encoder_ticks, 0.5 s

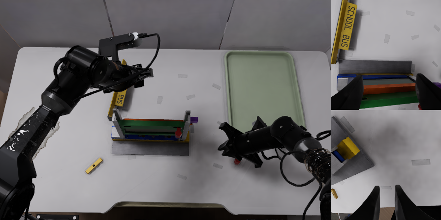R joints 5 91 -40 42 46 10, 239 -180 101, 3 49 -87, -59 -69 -41, 15. L joints -28 100 -94 -3 65 -34, 373 94 265, 31 -25 -92, 7 -96 28, 56. Camera 32 2 929, 37 0 -93, 2 -100 1
2101,3085,1598,2531,2573,2158,15,1726,3186,978,2008,2790,1661,56

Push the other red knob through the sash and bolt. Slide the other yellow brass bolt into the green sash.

2097,3042,1638,2437,2528,2043,22,1855,3165,1096,1944,2804,1640,68
